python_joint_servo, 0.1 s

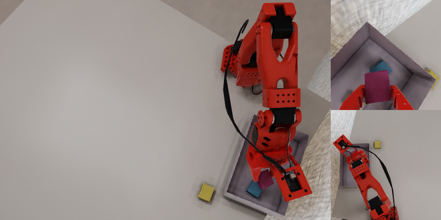R joints -45 -7 33 39 104, 163 168 68, 37 29 -88, 81 -57 15, 26. Camera 358 96 766, -23 -20 -95, -66 75 0
arm.servo_j([-0.783, -0.115, 0.568, 0.679, 1.813])
arm.gripper.move(0.026)

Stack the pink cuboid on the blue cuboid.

arm.servo_j([-0.779, -0.116, 0.587, 0.655, 1.800])
arm.gripper.move(0.014)
